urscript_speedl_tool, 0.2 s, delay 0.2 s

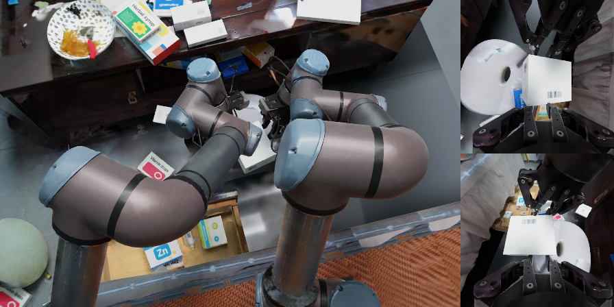R 110 1284 497, -31 93 -22, -43 7 90, 33. L 0 1282 448, 21 93 -31, 41 -37 -83, 32. Camera 1695, 0 95 32, 100 0 0

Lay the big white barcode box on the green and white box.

speedl(in_tool([0.018, -0.028, 0.016, 0.00, 0.00, 0.00]), a=5) # right
rq_move(160) # right
speedl(in_tool([-0.026, 0.019, 0.014, -0.03, 0.01, 0.03]), a=5) # left
rq_move(163) # left
